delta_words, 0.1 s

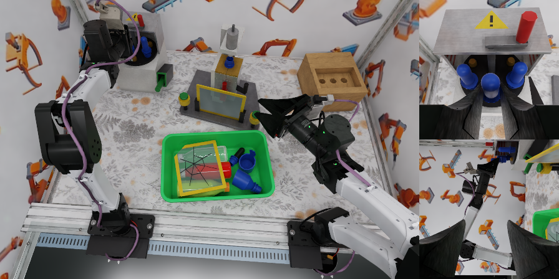R 148 566 401, -62 -1 79, -1 100 0, 59. L -275 610 702, 9 24 97, 100 0 -9, 22. Camera 850, 1 88 47, 100 -1 0

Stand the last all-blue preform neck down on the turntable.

R right 0 tipaway 0 open 1 L right 2 down 11 away 3 tipaway 1 cw 1 close 12
